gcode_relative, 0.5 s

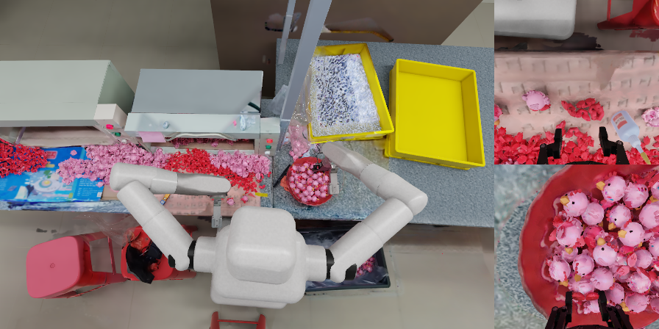R 417 -298 64, 0 0 -100, -15 99 0, 33. L 263 190 78, 9 11 -99, -10 99 11, 49. Camera 21 40 1277, 32 2 -95, 6 -100 1

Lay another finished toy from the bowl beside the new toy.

T1 G91 G1 X-0.1 Y0.2 Z-0.4 A0.0 B0.0 C0.0 S24.4
T2 G91 G1 X0.0 Y0.0 Z0.0 A0.0 B0.0 C0.0 S50.4
